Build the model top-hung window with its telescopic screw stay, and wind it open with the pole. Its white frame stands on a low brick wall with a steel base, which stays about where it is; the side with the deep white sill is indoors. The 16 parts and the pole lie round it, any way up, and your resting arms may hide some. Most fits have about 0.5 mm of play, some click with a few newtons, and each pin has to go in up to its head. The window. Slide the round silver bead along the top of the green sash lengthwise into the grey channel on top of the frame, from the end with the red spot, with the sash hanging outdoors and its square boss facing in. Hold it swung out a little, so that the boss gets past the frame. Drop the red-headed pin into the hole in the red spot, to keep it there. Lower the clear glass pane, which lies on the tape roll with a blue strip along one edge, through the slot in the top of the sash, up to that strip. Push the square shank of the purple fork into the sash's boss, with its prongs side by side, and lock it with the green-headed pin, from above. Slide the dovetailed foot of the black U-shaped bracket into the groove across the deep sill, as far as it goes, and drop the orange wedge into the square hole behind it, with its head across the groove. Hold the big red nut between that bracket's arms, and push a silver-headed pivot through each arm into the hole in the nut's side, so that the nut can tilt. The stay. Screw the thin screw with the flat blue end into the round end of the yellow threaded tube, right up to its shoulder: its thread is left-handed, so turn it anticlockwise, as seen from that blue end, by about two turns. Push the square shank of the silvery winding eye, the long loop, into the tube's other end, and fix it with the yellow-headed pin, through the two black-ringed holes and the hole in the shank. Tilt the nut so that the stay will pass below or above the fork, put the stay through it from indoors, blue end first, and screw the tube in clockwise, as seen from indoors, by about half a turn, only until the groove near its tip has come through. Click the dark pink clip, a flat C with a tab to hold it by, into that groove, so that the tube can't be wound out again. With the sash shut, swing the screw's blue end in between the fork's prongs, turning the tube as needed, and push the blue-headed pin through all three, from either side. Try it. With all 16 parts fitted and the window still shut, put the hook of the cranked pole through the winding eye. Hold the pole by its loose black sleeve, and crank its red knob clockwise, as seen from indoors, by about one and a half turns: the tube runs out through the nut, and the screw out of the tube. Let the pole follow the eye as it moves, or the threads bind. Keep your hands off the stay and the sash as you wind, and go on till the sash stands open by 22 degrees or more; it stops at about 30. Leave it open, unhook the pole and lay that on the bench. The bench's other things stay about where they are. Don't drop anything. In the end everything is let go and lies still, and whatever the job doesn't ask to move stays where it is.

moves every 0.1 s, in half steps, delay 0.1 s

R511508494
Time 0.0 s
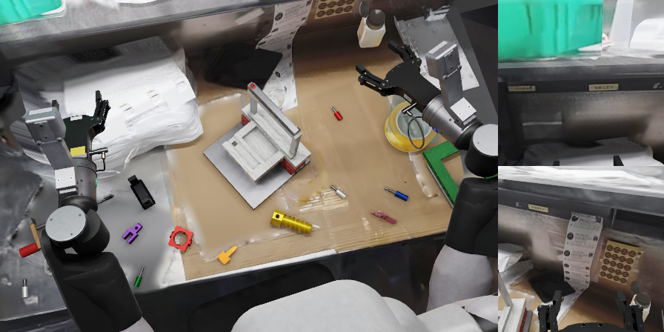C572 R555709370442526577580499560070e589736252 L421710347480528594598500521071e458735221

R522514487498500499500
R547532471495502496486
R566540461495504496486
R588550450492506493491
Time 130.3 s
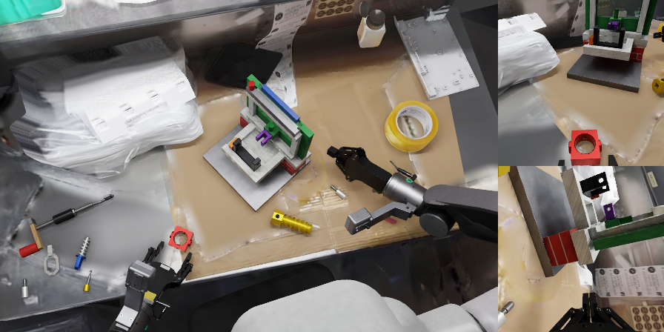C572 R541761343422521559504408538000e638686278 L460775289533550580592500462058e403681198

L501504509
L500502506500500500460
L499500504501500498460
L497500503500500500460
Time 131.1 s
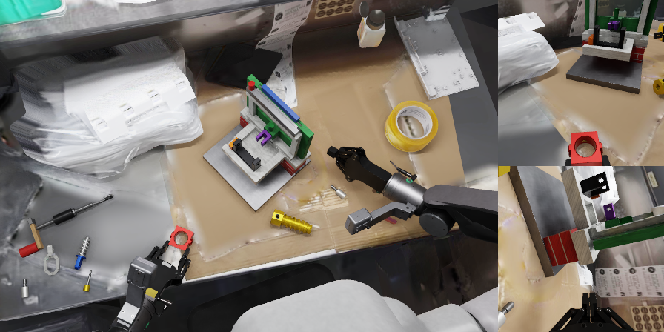C572 R541761343422521559504408538000e638686278 L461775290534550580592500461040e403682199

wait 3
R508498512502502494500 L497496501
R516496525505504491500 L497492501
R523490556504516491532 L499482502
R527490581498526493532 L501474503
R515496561484534515525 L504464506514512503490
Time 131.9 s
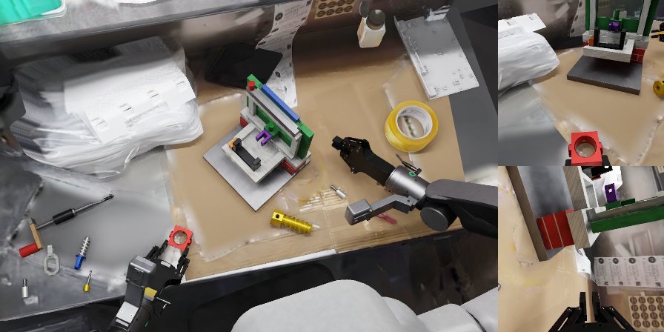C572 R545762350428525565502407537016e638685278 L460773290534551580592500461040e403681198

R502506533469540535506 L505456508526524506490
R499522497460536543500 L504456512535536509490
R499522480461532547500 L504454517544544515490
R505518465459530551500 L506460524549548519490
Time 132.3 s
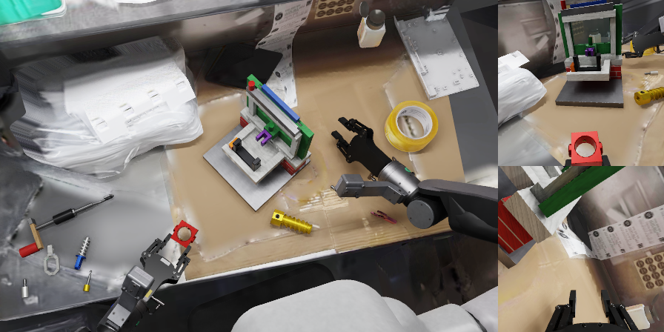C572 R547763356442525577535422552031e637689278 L463764292549536580582514444040e403679198

R509514454458528553500 L510466525549550519490
R523502434459524551500 L511470528548550520490
R537492416458520548500 L512472530549550523490
R543490394461510534500 L513474533548550525490
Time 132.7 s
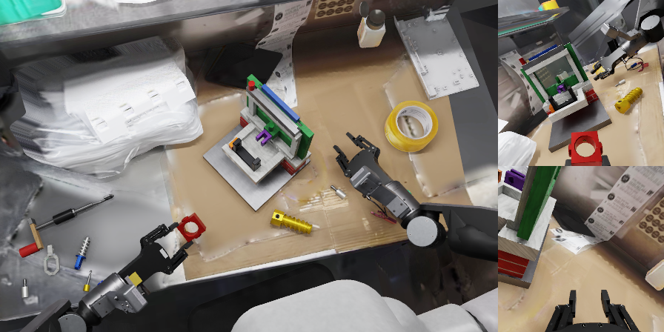C572 R551764347447527580569459560031e638688276 L466757295573519566553546429040e403684205

R544492380464504521500 L512476537548548527490
R537506375464502510500 L514476537547546529490e511532549
R528514376464502505500 L515476538546546531490e515530551
R516516397468504505500 L518478537545546532490
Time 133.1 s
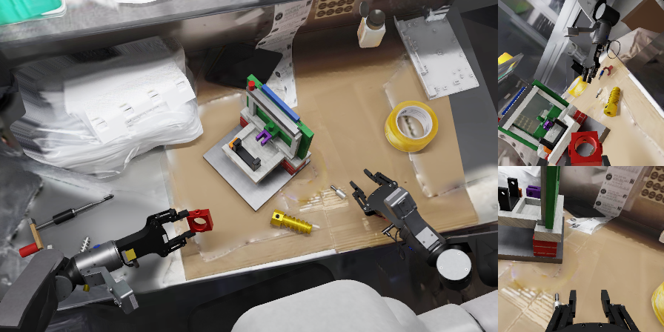C572 R558763324445539574576486563031e642674275 L470753300589518541514576437040e405689215

R509516416471506504500 L517476539545544532490
R502512445479506505500 L518474541545542532490
R499506463488504504500 L521476540545542534490
R500502483495502502500 L525476540545542539490
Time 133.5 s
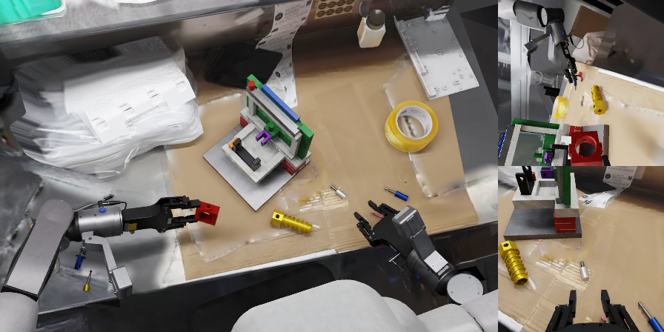C572 R559765310447549569578499562031e642670275 L473751306593533518475591466040e407692226

R499502491 L525478540546540541490
L529476541546538541490
L532478540546538543490e500446549
L533480538547536546490e500438545
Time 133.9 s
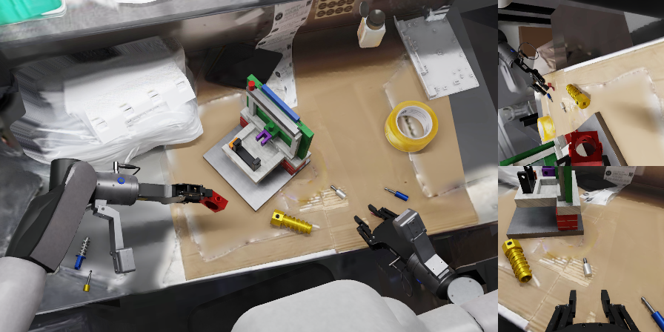C572 R559765308447550568579500562031e642670275 L478749313582557508443582506040e409687236

L529484535547534550490
L535486537548530548490
L541484539548530548490
L544486541548528548490e515458540
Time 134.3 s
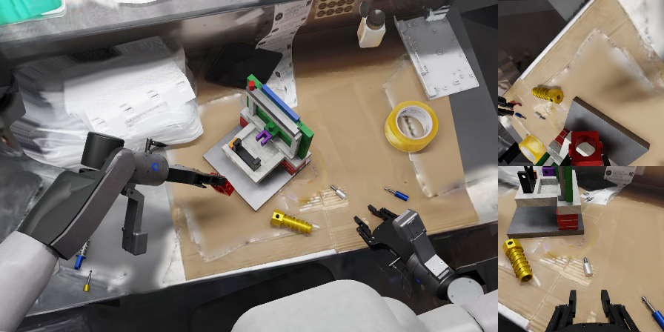C572 R559765308447550568579500562031e642670275 L483748322559579515424548543040e410678244

L548486542548526548490e520458544
L540492530537520538490
L538492525528514528490
L524498516517508517490
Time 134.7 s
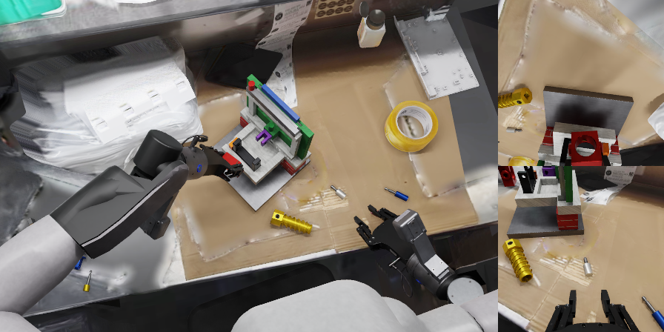C572 R559765308447550568579501562031e642670275 L490746330537587534423508563040e413673251

L519498505508506507490
L506500502e503484508
Le502482505
hold
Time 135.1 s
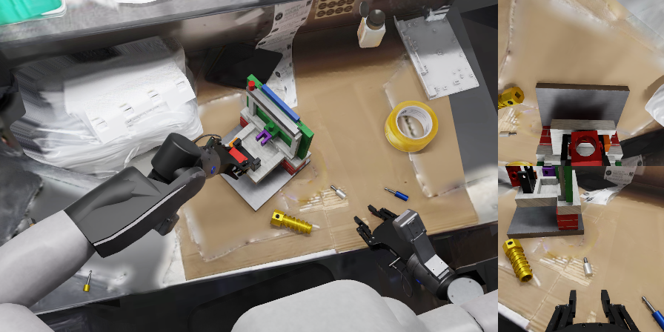C572 R559765308447550568579500562031e642670275 L493745332533587538424501565040e415672254

hold
hold
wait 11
R498498510499498497500
R495494519495496496500
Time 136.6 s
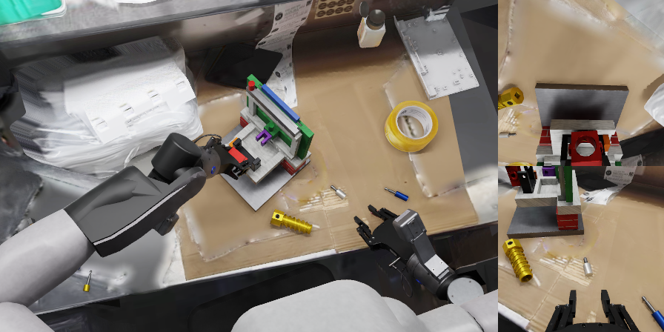C572 R559766308447551568579500562031e642669275 L493745332533587537424500565040e415670254

R485488535489488489500
R481484540486484486500
R481478538492486488500
R483492528492486488500
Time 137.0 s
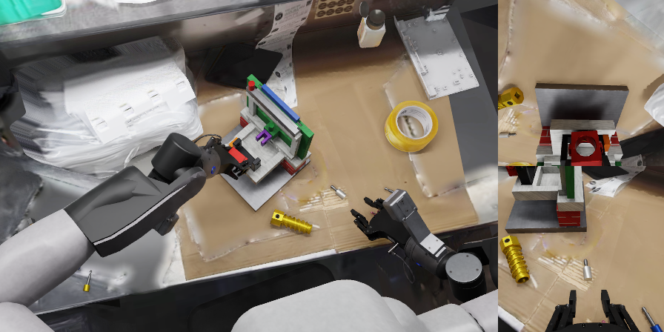C572 R557765313446561558574501567031e642662277 L493745332533587537424500565040e415670254

R484506520489488489500
R487506518493490491500
R490504515496492494500
R494504510
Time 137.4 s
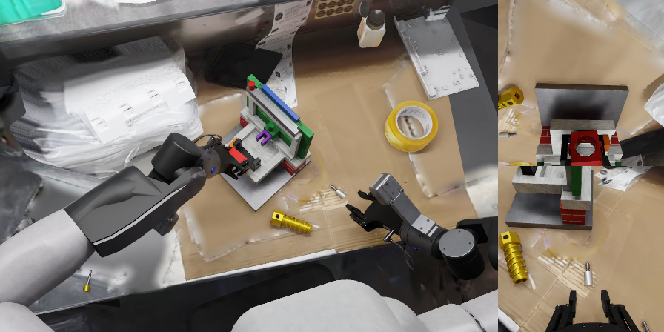C572 R555767316447569549568500573031e641660277 L493745332533587537424500565040e415670254

R495508509498498499500
R496512505
R495510507499498497500
R497508503
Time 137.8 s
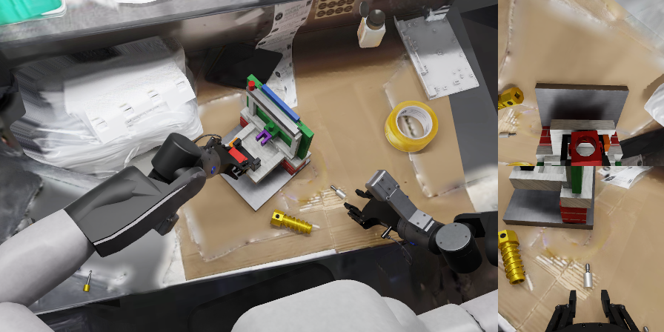C572 R555769317447570548567500574031e642662277 L493745332533587537424500565040e415670254

R496500505
hold
hold
hold
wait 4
